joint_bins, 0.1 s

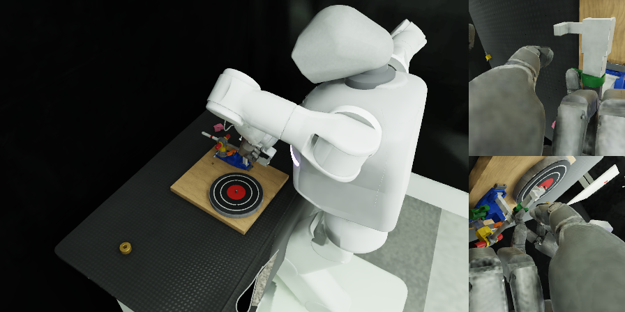R joints 73 -93 -29 129 -95 -31 -1, 249 -166 163, 6 70 -71, -100 9 0, 21, tips -41 -82 195, -37 -107 193, -21 -77 97, -3 -80 91, 17 -87 79. L joints 112 -5 -49 104 -4 -32 -23, 315 -64 126, -36 -48 -80, 78 31 -54, 27, tips -44 82 195, -42 115 194, -20 80 101, 0 82 92, 19 85 84. Camera -75 837 1086, 35 -61 -71, -86 -51 1

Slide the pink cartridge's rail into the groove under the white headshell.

133 133 134 123 139 142 125 98 126 132 130 127 124 130 128 128 128 128 128 128 128 128 128 133 124 128 132 129 131 128 77 128 128 128 128 128 128 128 128 128 128 128 128 128 128 128
